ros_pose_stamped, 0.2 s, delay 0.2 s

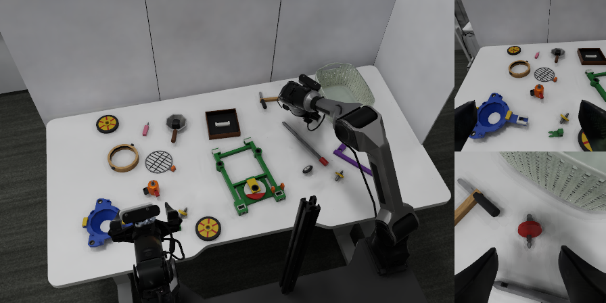R 489 -223 63, 36 -38 -85, -78 -63 -5, 60. L 116 309 264, 89 4 -45, 2 -100 -6, 100. Camera -433 230 1231, 57 -12 -81, -21 -98 0
right_pose: {position: {x: 0.4895, y: -0.2234, z: 0.0625}, orientation: {x: 0.865, y: -0.422, z: 0.253, w: 0.096}}
right_gripper: {position: 0.0595}
left_pose: {position: {x: 0.1161, y: 0.3087, z: 0.2642}, orientation: {x: -0.851, y: 0.009, z: -0.524, w: 0.031}}
left_gripper: {position: 0.1000}

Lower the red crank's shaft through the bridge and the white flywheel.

right_pose: {position: {x: 0.5025, y: -0.2413, z: 0.0287}, orientation: {x: 0.845, y: -0.454, z: 0.278, w: 0.051}}
right_gripper: {position: 0.0592}
left_pose: {position: {x: 0.1162, y: 0.3086, z: 0.2643}, orientation: {x: -0.851, y: 0.009, z: -0.524, w: 0.031}}
